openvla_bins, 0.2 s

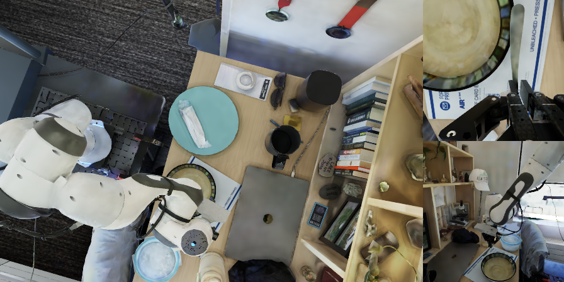R -35 297 1243, 2 10 100, 87 48 -7, 12. Camera 1367, -1 -8 -100

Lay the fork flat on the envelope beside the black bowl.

129 134 147 128 127 132 0
